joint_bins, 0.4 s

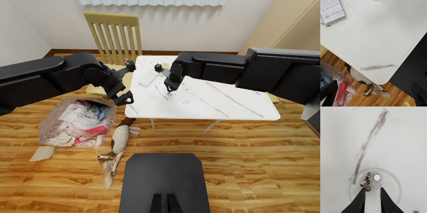R joints -67 23 90 -88 -71 -6 70, 565 -28 50, 9 18 -98, 87 -50 -1, 19. L joints 63 -55 -80 118 71 7 -67, 484 171 121, 19 -28 -94, -82 -57 0, 99. Torso joints 120. Base. Camera 218 24 468, 50 0 -87, 0 -100 0

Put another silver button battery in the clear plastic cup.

119 148 123 123 122 146 129 65 128 128 128 128 128 128 128 253 128 128 128 128
